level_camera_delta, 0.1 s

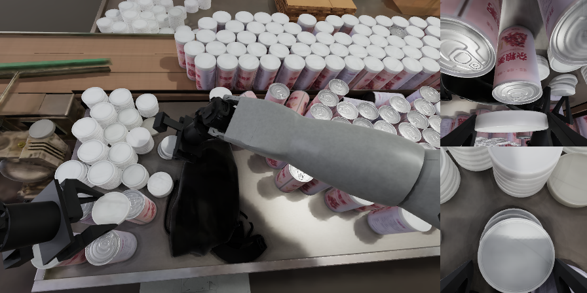R -97 520 265, -58 81 5, 8 0 100, 73. L -197 398 59, 42 86 28, -53 -1 85, 64. Camera 550, 5 89 46, 100 -6 0

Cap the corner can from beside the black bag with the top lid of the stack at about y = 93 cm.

R505489501501500500500 L492498473500493500496
